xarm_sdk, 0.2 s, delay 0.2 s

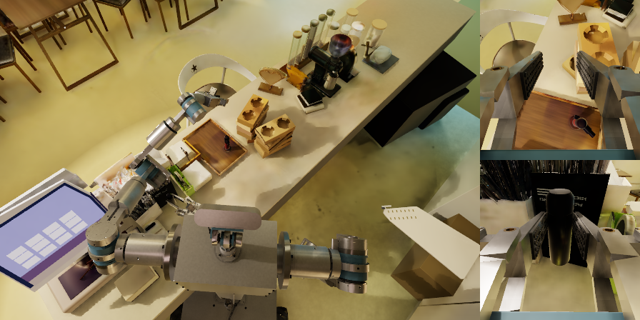R 304 302 134, 46 85 -25, 88 -47 0, 31. L 766 100 330, 64 -31 -70, -43 -90 0, 41. Camera -162 -34 1406, 48 2 -87, 7 -100 2
right.set_servo_cartesian([304.2, 301.6, 134.0, -179.4, -75.8, 61.2])
right.set_gripper_position(283)
left.set_servo_cartesian([765.9, 99.7, 329.9, 179.6, -45.2, -25.4])
left.set_gripper_position(373)

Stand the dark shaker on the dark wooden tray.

right.set_servo_cartesian([310.0, 280.9, 139.2, -177.0, -75.9, 57.9])
right.set_gripper_position(231)
left.set_servo_cartesian([765.9, 99.6, 330.2, 179.5, -45.3, -25.2])
left.set_gripper_position(379)
